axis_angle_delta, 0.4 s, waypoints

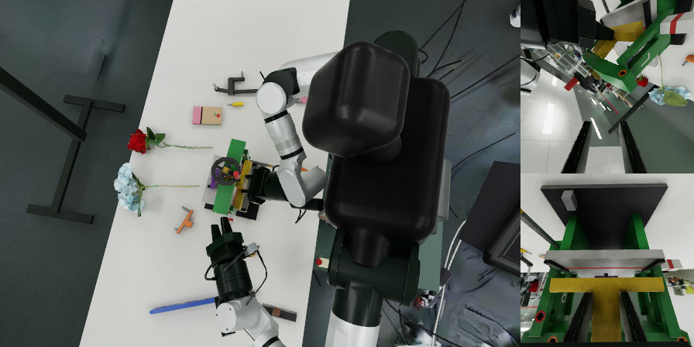R 283 36 168, 72 -1 -70, 1 100 -1, 36. L 320 190 298, 47 -84 -26, 52 50 -69, 36. Camera 198 234 1250, 5 -22 -97, -98 -22 0

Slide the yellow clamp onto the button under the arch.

right position: 0.4 -0.1 -0.2; rotation: 0.02 -0.99 -0.15 2.4; gripper: 0.0
left position: 0.0 0.0 0.0; gripper: 3.6
